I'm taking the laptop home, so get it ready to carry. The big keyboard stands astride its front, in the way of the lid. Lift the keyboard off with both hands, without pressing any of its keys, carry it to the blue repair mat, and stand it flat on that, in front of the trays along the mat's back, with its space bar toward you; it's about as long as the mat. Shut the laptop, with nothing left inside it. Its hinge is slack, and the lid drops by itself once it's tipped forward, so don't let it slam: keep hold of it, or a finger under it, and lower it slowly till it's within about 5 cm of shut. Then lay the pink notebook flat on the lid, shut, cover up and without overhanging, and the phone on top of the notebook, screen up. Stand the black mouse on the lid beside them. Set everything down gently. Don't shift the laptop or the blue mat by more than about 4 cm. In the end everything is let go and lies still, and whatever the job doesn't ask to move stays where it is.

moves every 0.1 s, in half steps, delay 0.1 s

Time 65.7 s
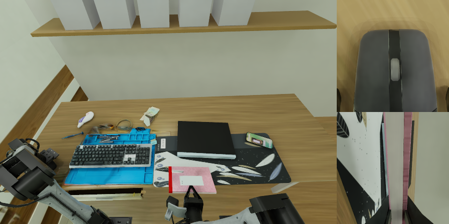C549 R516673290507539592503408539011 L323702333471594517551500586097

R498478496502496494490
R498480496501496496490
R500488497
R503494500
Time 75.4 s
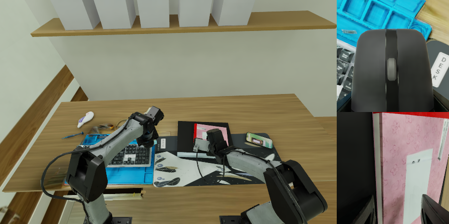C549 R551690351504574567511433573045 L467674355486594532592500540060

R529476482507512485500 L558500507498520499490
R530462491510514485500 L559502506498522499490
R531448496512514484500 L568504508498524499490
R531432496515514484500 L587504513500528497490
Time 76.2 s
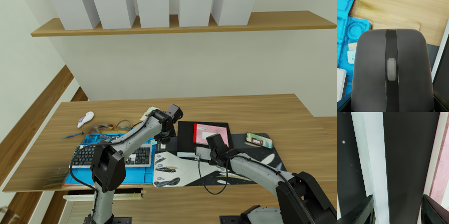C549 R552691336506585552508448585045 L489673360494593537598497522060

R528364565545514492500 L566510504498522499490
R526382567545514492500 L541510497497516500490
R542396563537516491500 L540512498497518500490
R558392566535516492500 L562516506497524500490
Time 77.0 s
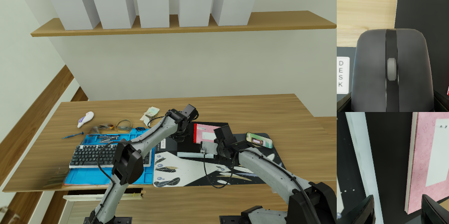C549 R556682337504588547513453587045 L508678363501593538600498503060

R588412579527512488500 L547526502496520502490
R582410583531512486500 L542526505497518500490
R582420580528510484500 L542536498495520503490
R587434574521506483500 L533536493493516502490
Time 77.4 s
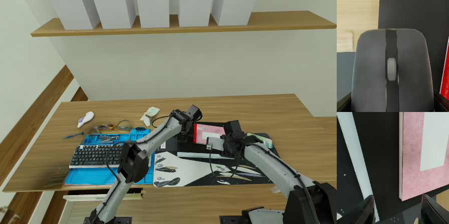C549 R564680339502590543517458589045 L512681365502593537600499498060

R608436580515510484500 L536534500494514501490
R624436585514510483500 L532538502494514501490
R598438575518506481500 L521532499494512501490
R599442571516506480500 L511534496494508501490
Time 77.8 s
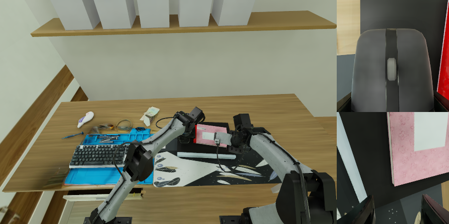C549 R575679343499594533525468591045 L517686366503593536600500494060

R606444569512506479500 L507534495494506501490
R624446575509508479500 L504542498496504502490
R613446569513508474500 L504542498496504502490
R612452561508506473500 L504538498
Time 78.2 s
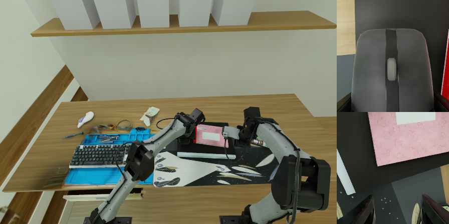C549 R585679347496597526530477592045 L516689366502594535600501494060

R616456556504508475500 L506530499
R634458563501510476500 L506524499
R620460554505508471500 L506522499
R619466546502506471500 L502522497
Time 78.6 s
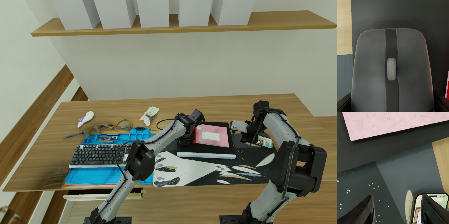C549 R596679352493598517537487592045 L517690366502594535600501494060

R620468544498506470500 L501520496
R630470552498508470500 L499520494
R623474541499508469500 L501508496
R610476528499504469500 L504502498
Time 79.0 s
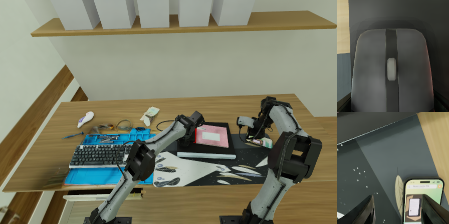C549 R606679356490599509542496591045 L516693365501594534600502493060

R600472525500502467500 L504502498
R600472531502500466500 L504502498
R600476528503500464500 L504502498
R595476524503500464500 L504502498
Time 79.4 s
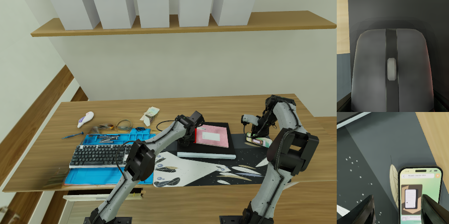C549 R611680358488599503544503590045 L516693365501594535600501493060

R588476521506498464500 L504502498
R588474521507498462500
R589474522507498462500 L502502497
R593476525508498461500
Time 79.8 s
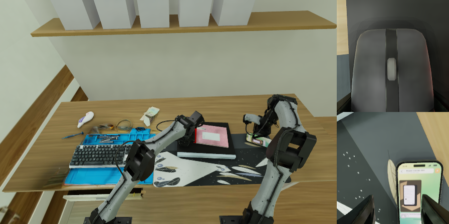C549 R613680358486599500546507589045 L516693365502594535600501492060

R593478525508498461500
R586478520508496461500
R584476520508496461500
R579474519509494459500
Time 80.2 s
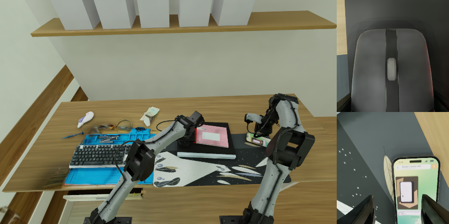C549 R615681358486599498547508588045 L517693365502594535600500492060

R578474521509494459500
R578474521512494459500
R578476521512494459500
R574478520511496460500
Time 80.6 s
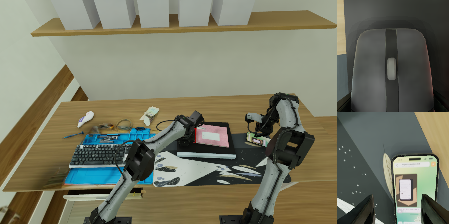C549 R616680359488599499546507588045 L517693365503594535600500492060

R565478518510496465500
R550480514508498471500
R536486506503500477500
R524490499500500484500
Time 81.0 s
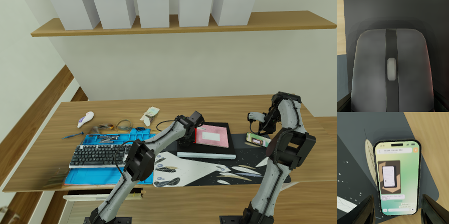C549 R622679361498600503545498589045 L517693365503594535600500492060

R517490495499502489500
R508490496499502494500
R502490497
R500490497
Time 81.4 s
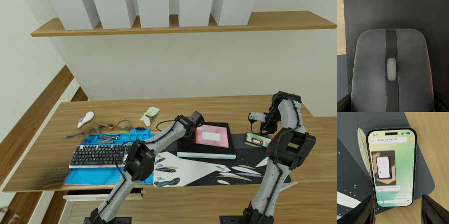C549 R625679361503600502545497589045 L517693365503594535600500492060

R498492499
R497496498
R497500498
R495502496
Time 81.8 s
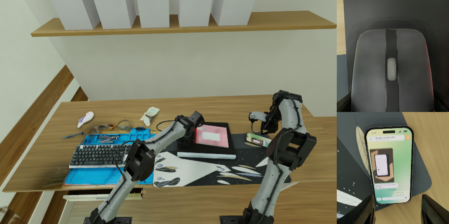C549 R625678361504600503545495589045 L517693365503594535600500492060

R495504496
R497504498
R497504498
R497502500
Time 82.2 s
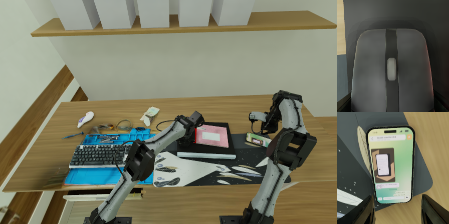C549 R625678361504600503545496589045 L517693365503594534600500492060

R497502500
R497502500
R499502502
R499502502
R500510500500498500540 L500500500499500502525
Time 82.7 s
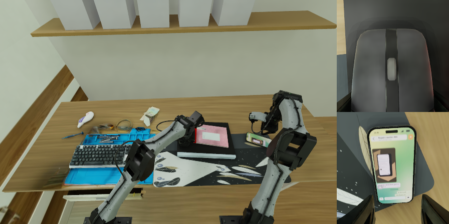C549 R624678361503600502545496589045 L517693365503594534600500492060

R503518500500498500540 L500498500499500502525
R507538498497498500534 L500494503500500500518
R511552496496498502513 L505490509
R517568495496498502507 L506486512
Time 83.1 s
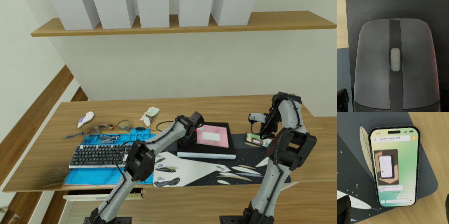C549 R625681360502600500546499589097 L516693363501595532600502491083

R519582495496496502500 L507478513
R518590496496494502500 L507462513507498495500
R514592501496494502500 L506450512508498493500
R511584506497494500500 L498432509512498492500
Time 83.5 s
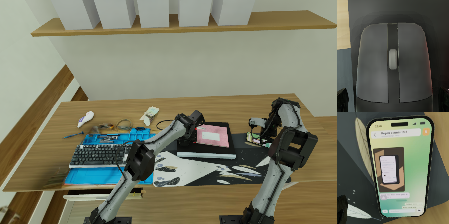C549 R627690358501600499546501589097 L516690364502594533600501491083

R506584505497494500500 L495416506514498488500
R503574502496494502500 L477400497518498486500
R502564501496494502500 L462380493522498482500
R503550502496496502500 L446386488522496482500
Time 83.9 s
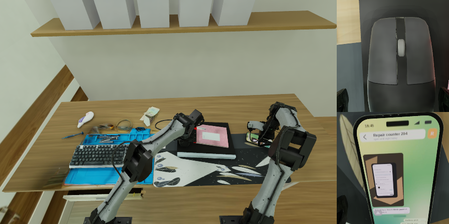C549 R628696359502600500545500589097 L512685360501595532600502491083

R500544497496496502500 L441400494524496483500
R498542496493496502500 L447424499521496486500
R498540493493496502500 L439444500517496491500
R498538493493496502500 L433450501516496492500
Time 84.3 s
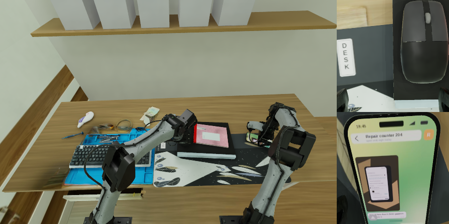C549 R628697359502600500545499589097 L502676354504593535600499493083

R498538493493496502500 L427450493515496494500
R498534493493496502500 L425442492516498492500
R498524496496496502500 L426442490518498494500
R500510497 L426446490518498494500
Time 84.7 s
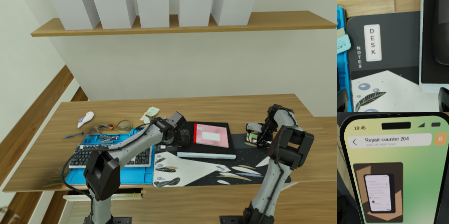C549 R628701358501600498544502590097 L489674348502594535600500495083

R500504500 L425450489517498495500
R498504499 L423454488515498497500
R498504499 L422454486514500496500
R498504499 L421456484514500496500
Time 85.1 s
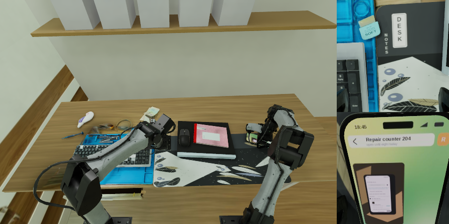C549 R628701358501600498543501590097 L477671342501593536600500497083

R498504499 L424458483512500497500
R498504499 L433462485512500497500
R498504499 L452468490511502499500
R498504499 L456474491508502499500
